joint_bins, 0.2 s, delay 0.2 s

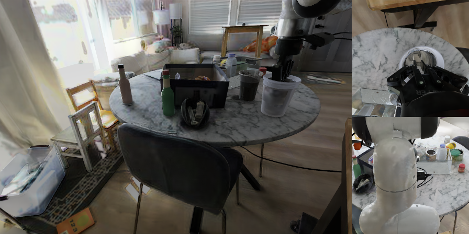R joints -19 -4 1 -155 1 151 -13, 383 -128 104, -2 1 -100, 13 99 0, 21. Camera 271 570 332, 58 -65 -49, -76 -64 -4

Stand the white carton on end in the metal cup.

128 128 128 128 128 128 128 58
